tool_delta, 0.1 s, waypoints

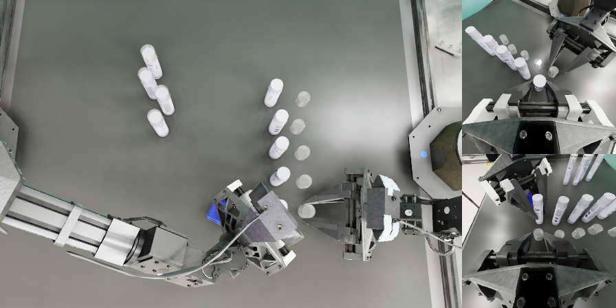R 170 641 32, -85 51 8, 9 1 100, 24. L 104 626 40, 62 64 46, 60 -1 -80, 22. Camera 677, 4 98 21, 100 -4 0

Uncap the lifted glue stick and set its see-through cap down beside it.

R480507507500499499490 L480498509500499502493
